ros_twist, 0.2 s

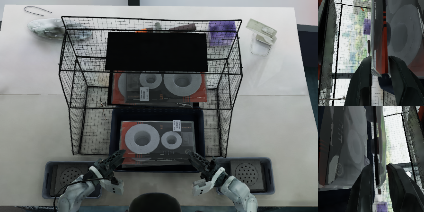R 265 -104 116, 65 75 -14, 24 -3 97, 19. L 273 110 118, 67 -72 -17, -23 2 -97, 20. Camera -1 4 1147, 39 -1 -92, -1 -100 1

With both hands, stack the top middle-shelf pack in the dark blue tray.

right_twist: {linear: {x: 0.005, y: 0.000, z: -0.022}, angular: {x: 0.00, y: 0.00, z: 0.00}}
right_gripper: {position: 0.000}
left_twist: {linear: {x: 0.006, y: 0.000, z: -0.021}, angular: {x: 0.00, y: 0.00, z: 0.00}}
left_gripper: {position: 0.000}
